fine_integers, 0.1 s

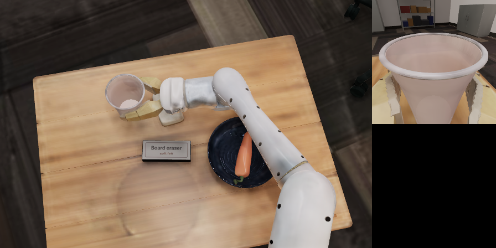R 630 254 85, -16 97 -18, 99 16 0, 95. Camera 158 16 1253, 34 5 -94, 15 -99 0
62956,25405,8495,-12128,-14195,-10073,9455

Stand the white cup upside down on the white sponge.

63125,25277,12202,-12146,-14209,-10142,7175
